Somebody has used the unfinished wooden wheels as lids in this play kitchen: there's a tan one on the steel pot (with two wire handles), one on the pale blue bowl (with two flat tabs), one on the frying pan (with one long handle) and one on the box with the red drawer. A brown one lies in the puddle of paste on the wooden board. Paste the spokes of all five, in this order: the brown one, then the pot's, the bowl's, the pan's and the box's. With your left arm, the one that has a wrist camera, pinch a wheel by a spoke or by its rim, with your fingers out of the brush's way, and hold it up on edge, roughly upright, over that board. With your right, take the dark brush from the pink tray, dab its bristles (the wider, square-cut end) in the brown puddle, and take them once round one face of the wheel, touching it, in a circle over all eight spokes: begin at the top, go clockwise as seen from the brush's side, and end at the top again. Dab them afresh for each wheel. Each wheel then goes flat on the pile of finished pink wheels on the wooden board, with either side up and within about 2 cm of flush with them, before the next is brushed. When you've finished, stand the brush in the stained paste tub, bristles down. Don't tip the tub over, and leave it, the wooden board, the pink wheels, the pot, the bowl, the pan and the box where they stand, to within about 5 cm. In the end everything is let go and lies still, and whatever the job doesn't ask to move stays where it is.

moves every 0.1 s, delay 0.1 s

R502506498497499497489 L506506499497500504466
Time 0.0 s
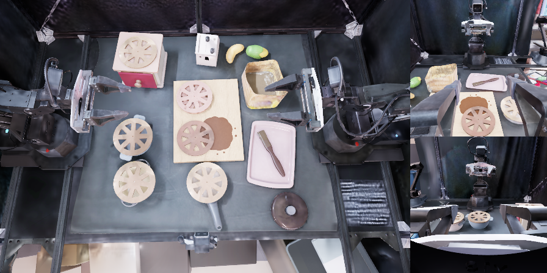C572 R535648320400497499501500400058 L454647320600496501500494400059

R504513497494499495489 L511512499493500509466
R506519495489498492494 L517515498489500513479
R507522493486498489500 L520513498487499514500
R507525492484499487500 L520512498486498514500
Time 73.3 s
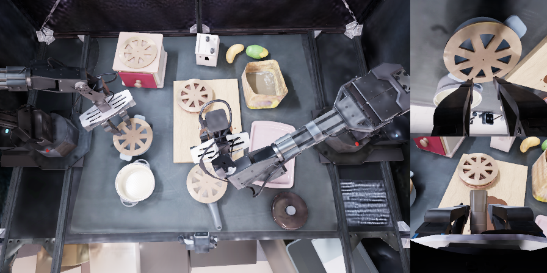C572 R503685316479565573404501472024 L437695318520596481587492549025

L488509491500506501500
L491514492500504502500
L492515493500504502500
L493513494499504502500
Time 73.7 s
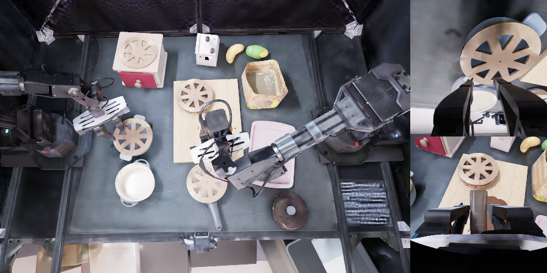C572 R503685316479565573404501472024 L434698316519596480589492545025

L495512495499503503500
L495511496499502503500
L495510496500502502500
L495510496500502502500
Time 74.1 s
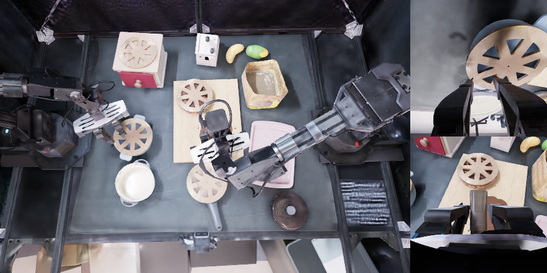C572 R503685316479565573404501472024 L432701315517596479590494543025

L496510495500503502500
L497508496500502502500
L497505497
L498504497
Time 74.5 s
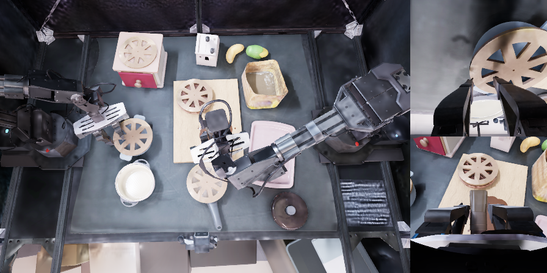C572 R503685316479565573404501472024 L432703314516596479590494542025

L499503497
L499503497
L499502497
L499502498
L499501499
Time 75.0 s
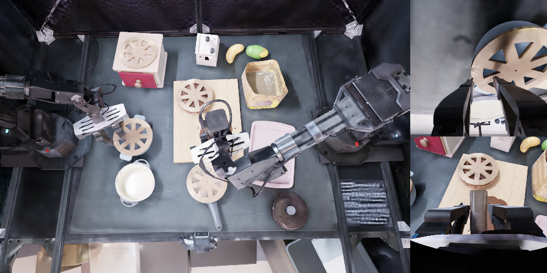C572 R503685316479565573404501472024 L431704314515597479591495541025

hold
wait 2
L499501498498500501500
L499502498496499501500
L499502499497499501500
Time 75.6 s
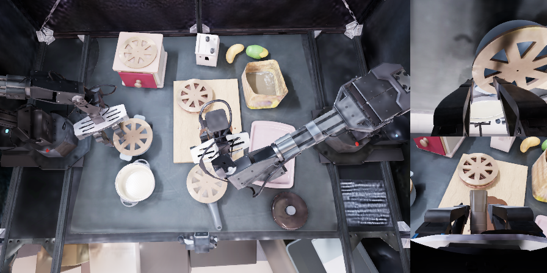C572 R503685316479565573404501472024 L431704313514596477591497541025

hold
hold
hold
hold
hold
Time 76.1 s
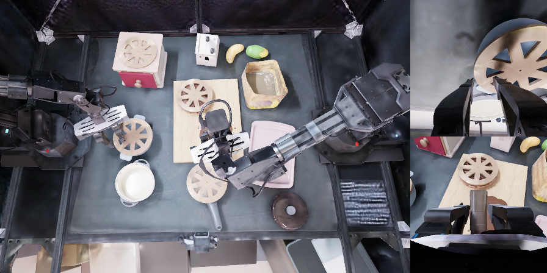C572 R503685316479565573404501472024 L431704313514596476591497542025

hold
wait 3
L499502500500500501500
L497505500500500503500
L497506500500500503500
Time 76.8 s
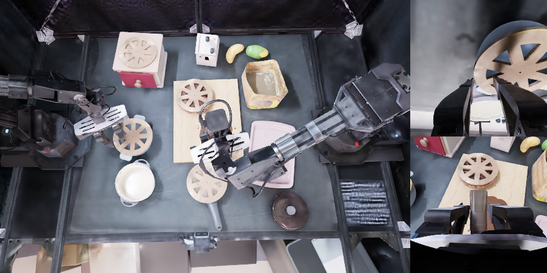C572 R503685316479565573404501472024 L431705313513596476591499542025

L497505499500500503500
L498503500
L499502499
hold
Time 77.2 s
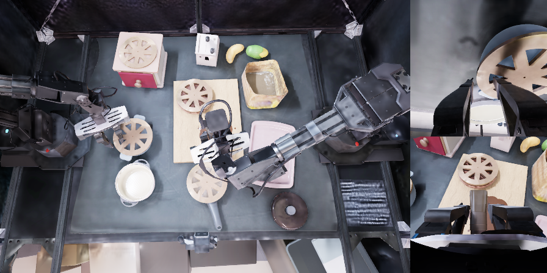C572 R503685316479565573404501472024 L430706313510596475591501542025

hold
hold
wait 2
L500500500500500500475
L500500500500501500475
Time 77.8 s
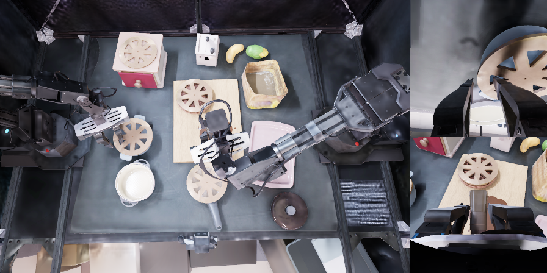C572 R503685316479565573404501472024 L430706313510596475591501542016

L500500500500500500486
L500500500500500500486
L500500500500500500486
L501489500499499499490
L502477500
L507469502497493495490
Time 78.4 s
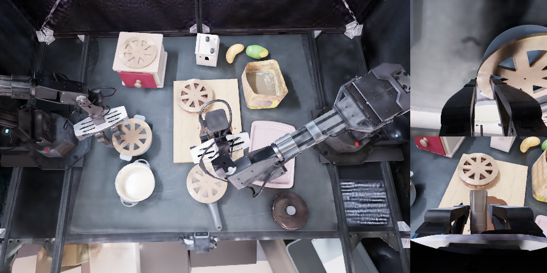C572 R503685316479565573404501472024 L429704312509596475591502542016

L513467504496487492490
L519469507493482492490
L522471509491480494490
L524473510489480497490
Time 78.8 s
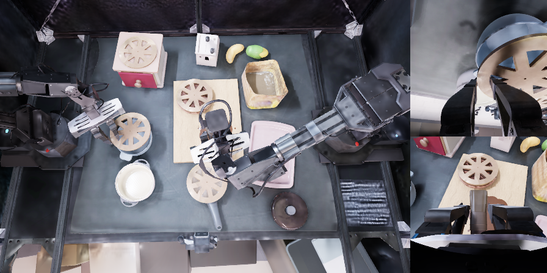C572 R503685316479565573404501472024 L433695314520593470582500557016

L525476510488480500490
L525478509487481501490
L525480509486482502490
L525482510486483503490
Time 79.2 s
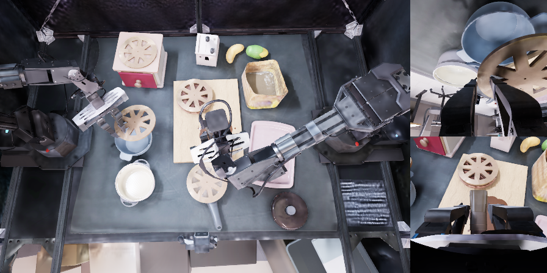C572 R503685316479565573404501472024 L439689316526589462567512573016

L525483511486483503490
L525484510485483504490
L525485510484483504490
L525485510484484504490
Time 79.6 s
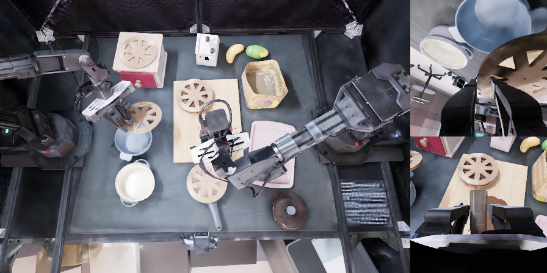C572 R503685316479565573404501472024 L446686319528582451551531581016

L525485510484485504490
L524485510483485504490
L524485511483485504490
L524486511483486504490
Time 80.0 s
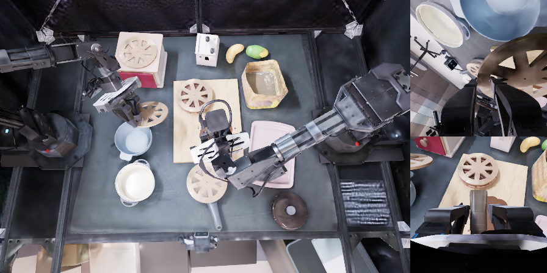C572 R503685316479565573404501472024 L453684322532573440534550580016

L525486511482486504490
L525486511482487504490
L525486511481488503490
L526485512481488503490
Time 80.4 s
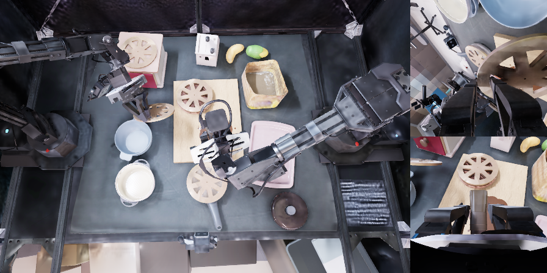C572 R503685316479565573404501472024 L460682324537561430519569570016

L526485513481488504490
R503508500498499499490 L527485513481489504490
R506515500495498497490 L527485513480490503490
R509521501491498495490 L528485514480490503490
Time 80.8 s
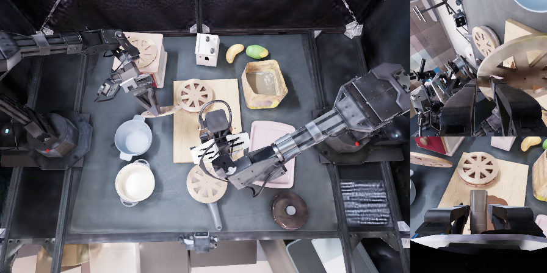C572 R504688315479567571405502470024 L468680327542546422506584553016

R511522502488499495490 L528484515480491503490
R511523503485500496490 L530483516479492502490
R511525503483500496490 L532483516479492502490
R511527502481501497490 L535483518479493501490
